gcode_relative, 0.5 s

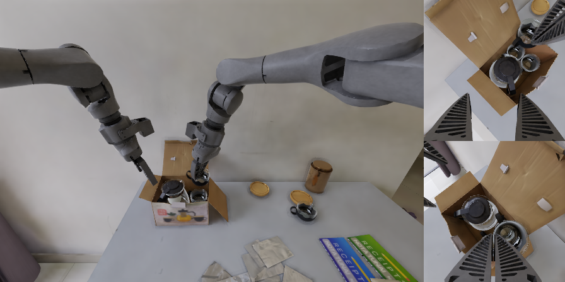R 413 88 178, 14 29 -95, 77 -63 -8, 3. L 394 266 200, 18 -19 -97, -72 -69 0, 99. Base. Camera -117 25 600, 89 0 -45, 0 -100 0

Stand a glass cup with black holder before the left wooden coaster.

T1 G91 G1 X-0.2 Y-56.7 Z13.5 A-1.6 B0.4 C-2.7 S0.0
T2 G91 G1 X0.7 Y-0.2 Z0.6 A0.0 B0.0 C0.0 S99.2
